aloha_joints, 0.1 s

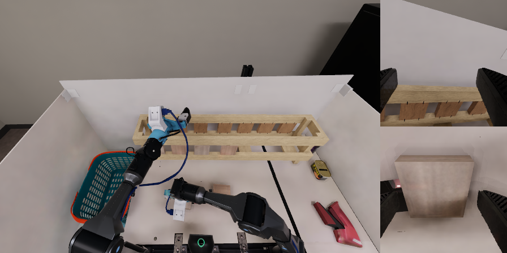R joints 64 127 -102 -13 67 -100, 232 114 178, 21 -2 -98, 14 99 1, 95. L joints -18 82 -73 -44 1 28, 469 140 538, 95 -30 -10, -26 -93 27, 94. Camera -49 71 1009, 67 1 -74, -1 -100 -2
[-0.312, 1.431, -1.271, -0.769, 0.023, 0.490, 0.99, 1.118, 2.215, -1.772, -0.229, 1.162, -1.749, 1.00]

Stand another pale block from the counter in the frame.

[-0.312, 1.431, -1.271, -0.769, 0.023, 0.490, 1.00, 1.117, 2.232, -1.773, -0.228, 1.160, -1.731, 1.00]
